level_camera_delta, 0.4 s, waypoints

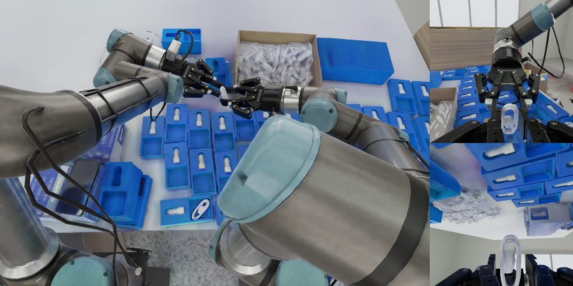R 43 640 475, -91 30 29, -30 0 -95, 42. L 16 620 485, 91 30 -29, -30 0 -95, 26. Camera 849, 1 90 44, 100 -1 0

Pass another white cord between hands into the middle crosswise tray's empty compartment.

R499500500500500500496 L500500500500500500474
